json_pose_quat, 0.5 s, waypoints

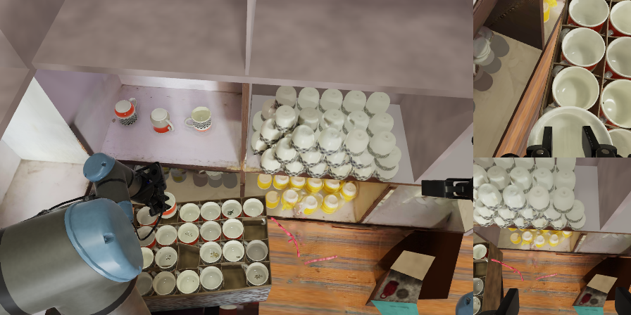R 372 -372 431, 48 -1 -88, -1 -100 1, 88. L 527 253 -9, 8 -40 -91, -95 -32 5, 31. Camera 79 26 1027, 51 0 -86, 0 -100 0
{"right": {"position": [0.372, -0.372, 0.431], "rotation": [0.006, 0.969, -0.005, 0.246], "gripper": 0.088}, "left": {"position": [0.527, 0.253, -0.009], "rotation": [0.142, 0.797, -0.567, 0.151], "gripper": 0.031}}

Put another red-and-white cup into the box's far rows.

{"left": {"position": [0.525, 0.252, -0.034], "rotation": [0.143, 0.796, -0.568, 0.151], "gripper": 0.060}}
